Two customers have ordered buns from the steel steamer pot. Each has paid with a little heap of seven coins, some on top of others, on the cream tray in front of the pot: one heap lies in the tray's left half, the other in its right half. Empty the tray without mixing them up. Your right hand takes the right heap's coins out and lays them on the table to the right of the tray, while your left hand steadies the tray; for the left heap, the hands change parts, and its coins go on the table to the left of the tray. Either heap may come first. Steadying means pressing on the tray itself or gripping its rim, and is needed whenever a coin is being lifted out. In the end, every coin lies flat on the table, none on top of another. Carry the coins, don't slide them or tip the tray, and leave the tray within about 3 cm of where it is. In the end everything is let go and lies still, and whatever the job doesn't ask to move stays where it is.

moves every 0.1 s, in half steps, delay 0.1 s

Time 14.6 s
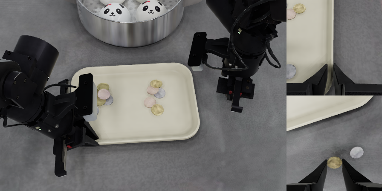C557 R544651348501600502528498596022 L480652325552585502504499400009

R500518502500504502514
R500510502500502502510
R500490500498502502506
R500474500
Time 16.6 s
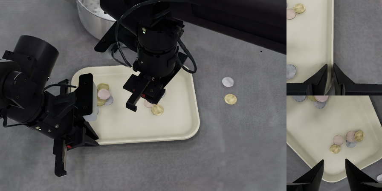C557 R507641342501600502553498585032 L480652325552585502504499400009

hold
hold
R502520502
R504540504
R504548502
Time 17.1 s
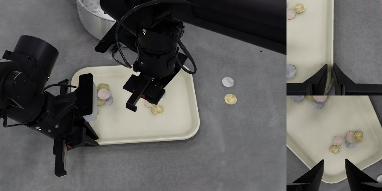C557 R508644342501600503553497585032 L480652325552585502504499400009

R502544502
R498536502
R498538500
R500536500
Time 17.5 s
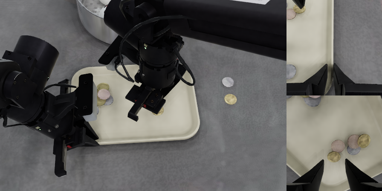C557 R508650343501600503554497584032 L480652325552585502504499400009

R500534500
R500520500500500500484
R500512500502500500484
R502508502502500498490
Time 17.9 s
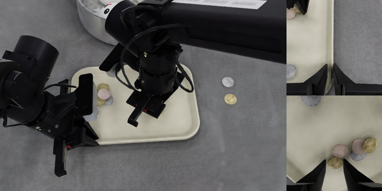C557 R508654342500600502554498584024 L480652325552585502504499400009

R504504502502500498494
R504484502502500498494
R504464502502500498494
R502458500500500498504
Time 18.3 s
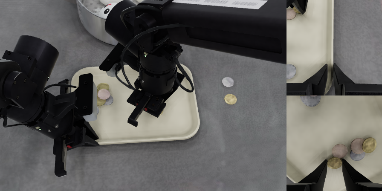C557 R508652343501600503554497584022 L480652325552585502504499400009

R500460498
R502478496
R502488496
R500494498
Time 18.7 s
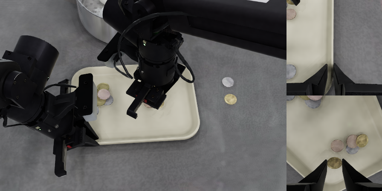C557 R508648343501600503554497584022 L480652325552585502504499400009

R500494500
R500494500
R500494500
R498494500
hold
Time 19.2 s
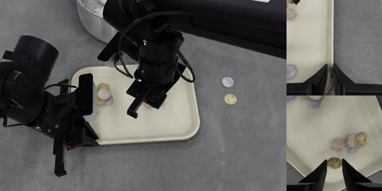C557 R508647343501600503554497584022 L480652325552585502504499400009

hold
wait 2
R530494498502512500500
R560488496502526500500
R599490494500546500500
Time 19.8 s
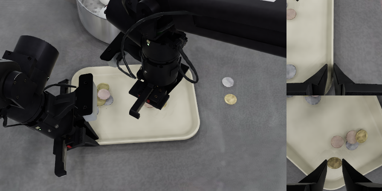C557 R512645341501600503558497581022 L480652325552585502504499400009

R622496497500558500500
R631510494500562500500
R629522494502564500500
R590540495502552500500
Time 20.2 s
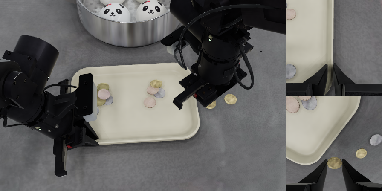C557 R537646339503600502585497553022 L480652325552585502504499400009

R558552499502542500500
R522546501502522500500
R508532502502510500500
R500520502502504500514
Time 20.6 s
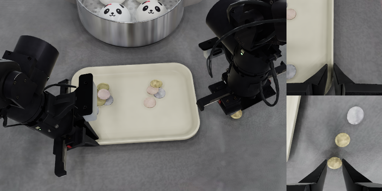C557 R544652339503600502592496538022 L480652325552585502504499400009

R502514500500502500510
R502492498498500500506
R502476498
R472454506500518500500
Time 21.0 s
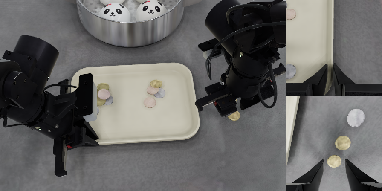C557 R544653340503600503593496537033 L480652325552585502504499400009

R443440515500536500500
R404450524498552500500
R388470526496560498500
R378488527494564496500
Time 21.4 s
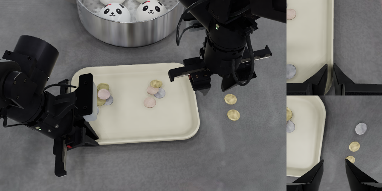C557 R527641346502600503599498512033 L480652325552585502504499400009

R378494527496566496500
R411502519496554496500
R439506510496542494500
R476508505496524494500
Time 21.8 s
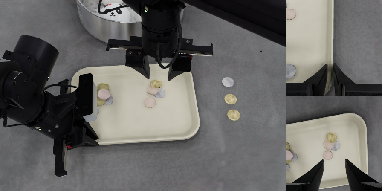C557 R507640351502600502598498483033 L480652325552585502504499400009

R498510500496510494500
R508508498498504494500
R506508500
R506508500
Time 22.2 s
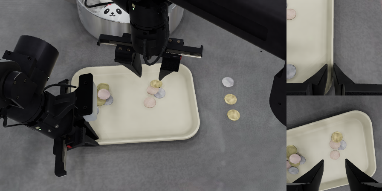C557 R505640351503600501597497475033 L480652325552585502504499400009

R506508500
R506508500
R504506500
R502504500
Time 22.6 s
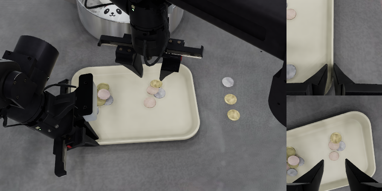C557 R505640351505600501597496475033 L480652325552585502504499400009

hold
hold
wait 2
R509516519
R518534537
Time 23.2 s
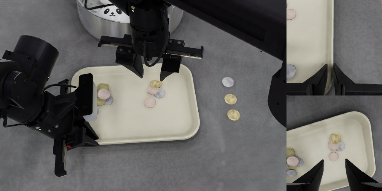C557 R506641351505600501597495475033 L480652325552585502504499400009

R516544539
R510542533
R501536516
R494538506
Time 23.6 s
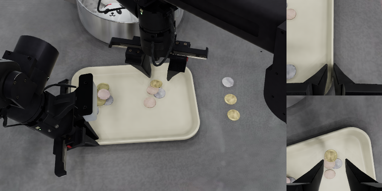C557 R509649357506600500596494474033 L480652325552585502504499400009

R494532504
R494528504
R496516504500498504483
R494514504500498504484
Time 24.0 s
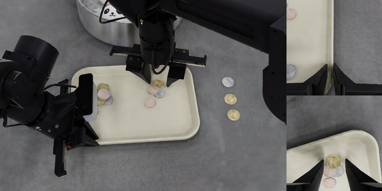C557 R509654357506600500596494474029 L480652325552585502504499400009

R500510502500498500491
R504508500500498498494
R504488500500498498494
R504466500500498498494
R502460502500498498504
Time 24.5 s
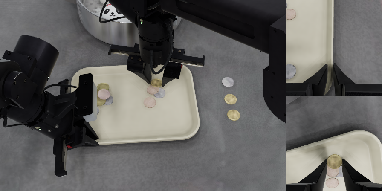C557 R509653357505600500597495474022 L480652325552585502504499400009

R500462502
R500478500
R500492500
R498496502
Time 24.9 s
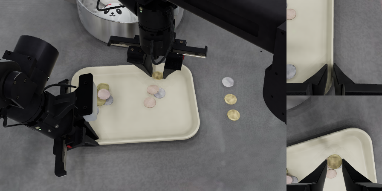C557 R509648357506600500596495474022 L480652325552585502504499400009

R498498504
R498496504
R498496504
hold
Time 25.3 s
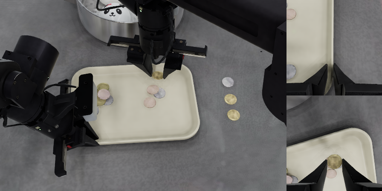C557 R509647357505600500597495475022 L480652325552585502504499400009

hold
hold
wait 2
R522494503
R546490509500498500500
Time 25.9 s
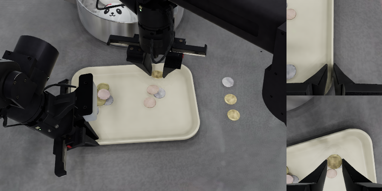C557 R509647357506600500597495475022 L480652325552585502504499400009

R573486516500496502500
R591486523502496502500
R595502524502494502500
R591518521502492502500
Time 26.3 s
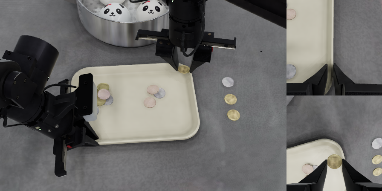C557 R524646360506600499597494476022 L480652325552585502504499400009

R557536513502492502500
R529542510504494504500
R504534506504494504500
R496522506
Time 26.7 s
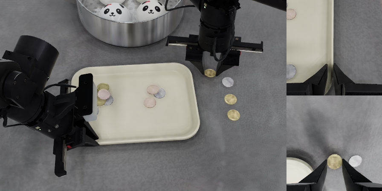C557 R535654361506600499598494480022 L480652325552585502504499400009

R494510504502500504514
R496508498500500502510
R496488498500500502506
R496472498
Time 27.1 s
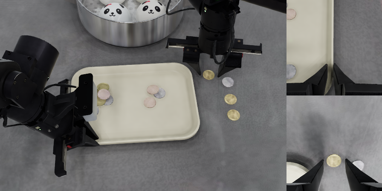C557 R535654362506600500598494480032 L480652325552585502504499400009

R475450486
R451434475500498502500
R418440457500496502500
R401454444500496502500
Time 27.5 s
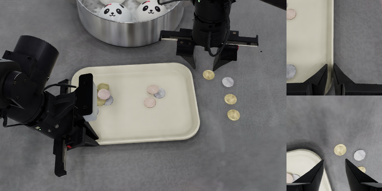C557 R527645359505600501598495483032 L480652325552585502504499400009

R395472438498498502500
R395484440498498500500
R419496451
R440500460
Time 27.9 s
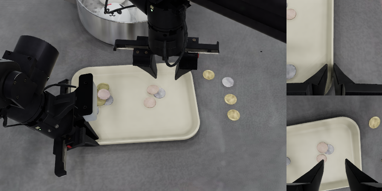C557 R510641350505600502599495487032 L480652325552585502504499400009

R473498480
R492500494
R498500500
R498500500
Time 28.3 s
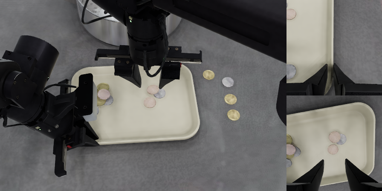C557 R505641347505600501599495486032 L480652325552585502504499400009

hold
hold
hold
R500518498
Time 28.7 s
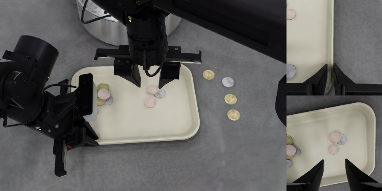C557 R504641347505600501599495485032 L480652325552585502504499400009

R502538498
R500544498
R496536504
R496532504
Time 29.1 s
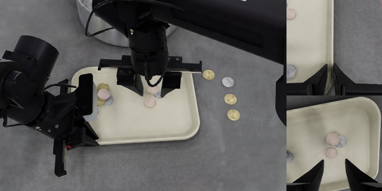C557 R505648346506600500599494485032 L480652325552585502504499400009

R496534502
R498534500
R498534502
R498522502500500502484
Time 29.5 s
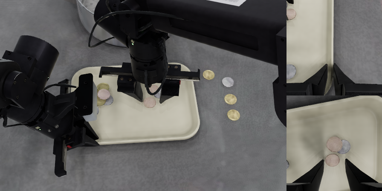C557 R505653346506600500599494485032 L480652325552585502504499400009

R498514502500500502484
R502510500500498500490
R506506500500498498494
R506486500500500498494
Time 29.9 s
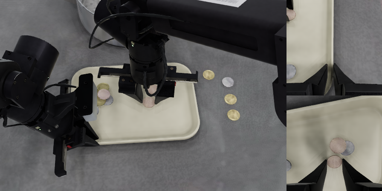C557 R504654346504600501599497485023 L480652325552585502504499400009

R506466498500500498494
R504458500500498498504
R502460502
R502476502
